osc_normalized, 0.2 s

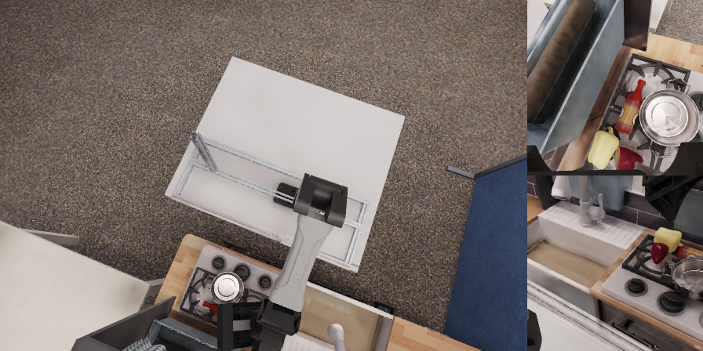R 379 -41 136, 35 -49 -80, -90 -41 -15, 46. Camera 216 -60 1036, -24 -9 -97, -36 93 0

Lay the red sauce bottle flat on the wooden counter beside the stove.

[0.031, -0.022, -0.136, 0.042, -0.043, -0.301, -0.23]
